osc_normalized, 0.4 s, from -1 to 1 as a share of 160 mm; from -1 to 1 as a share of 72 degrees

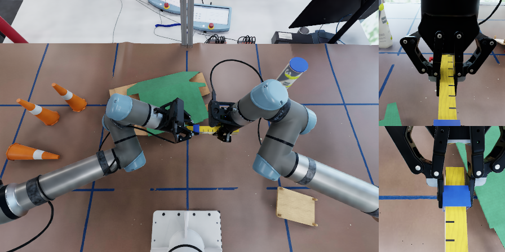R 416 -122 130, 1 31 -95, 100 -2 0, 23. L 419 -41 141, -1 -76 -65, -100 1 1, 30. Camera 188 -8 796, 35 -1 -94, -2 -100 1

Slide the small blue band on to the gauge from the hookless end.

[-0.001, -0.002, -0.002, 0.000, 0.000, 0.000, 0.99, 0.002, 0.002, 0.001, 0.000, 0.000, 0.000, 1.00]
